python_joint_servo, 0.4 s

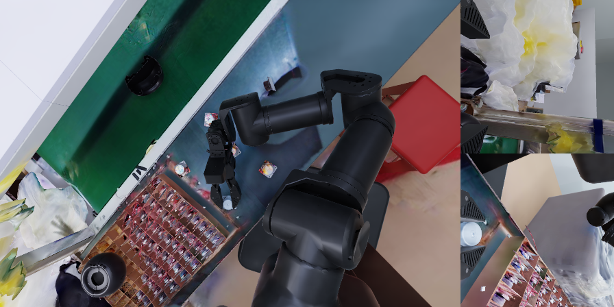R joints 29 -48 -2 -123 -12 -1 81, 197 -129 35, -25 81 -53, 96 28 -1, 33. L joints 3 13 35 -144 8 63 -43, 481 349 240, 94 -23 -25, -24 -97 -2, 108. Camera 94 -336 853, 16 6 -99, -96 -24 -17
right.servo_j([0.510, -0.840, -0.040, -2.144, -0.211, -0.026, 1.421])
right.gripper.move(0.033)
left.servo_j([0.053, 0.222, 0.615, -2.521, 0.134, 1.098, -0.748])
left.gripper.move(0.108)

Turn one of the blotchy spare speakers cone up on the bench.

right.servo_j([0.340, -0.990, 0.036, -2.279, -0.078, 0.142, 1.482])
right.gripper.move(0.000)
